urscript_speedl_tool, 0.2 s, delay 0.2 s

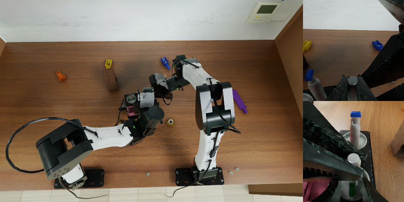R 2 739 382, -87 46 -20, -23 -2 97, 23. L -12 714 375, -2 24 97, 100 -1 2, 12. Camera 878, 1 90 43, 100 -2 0

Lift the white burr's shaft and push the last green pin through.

speedl(in_tool([0.023, 0.001, -0.052, -0.01, 0.01, -0.01]), a=5) # right
rq_move(190) # right
speedl(in_tool([0.000, 0.000, 0.000, 0.00, 0.00, 0.00]), a=5) # left
rq_move(228) # left
